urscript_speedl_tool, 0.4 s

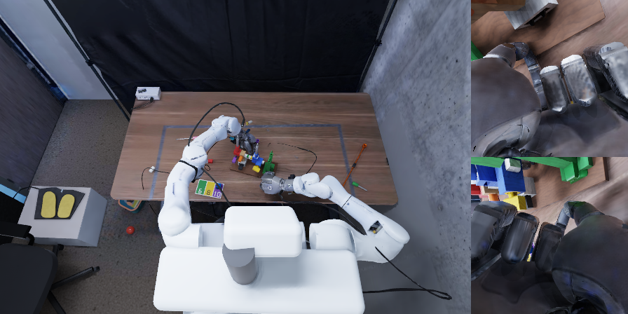R 133 1263 550, -2 71 70, 100 7 -4, 0, tips -41 -165 229, -43 -168 233, -25 -147 137, -3 -149 133, 15 -155 126. L 61 1297 704, 0 74 -67, 15 66 73, 0, tips -60 166 218, -65 171 223, -35 153 129, -16 156 127, 5 164 120. Camera 1321, -2 88 48, 100 2 0

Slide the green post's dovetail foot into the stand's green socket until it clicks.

speedl(in_tool([0.000, -0.003, 0.010, 0.00, 0.01, -0.01]), a=5) # right
rq_move(255) # right
set_thumb([0.000, 0.000, 0.000]) # right
set_index([0.000, 0.000, 0.000]) # right
set_middle([0.000, 0.000, 0.000]) # right
set_ring([0.000, 0.000, 0.000]) # right
set_little([0.000, 0.000, 0.000]) # right
speedl(in_tool([0.000, 0.000, 0.000, 0.00, 0.00, 0.00]), a=5) # left
rq_move(255) # left
set_thumb([0.000, 0.000, 0.000]) # left
set_index([0.000, 0.000, 0.000]) # left
set_middle([0.000, 0.000, 0.000]) # left
set_ring([0.000, 0.000, 0.000]) # left
set_little([0.000, 0.000, 0.000]) # left
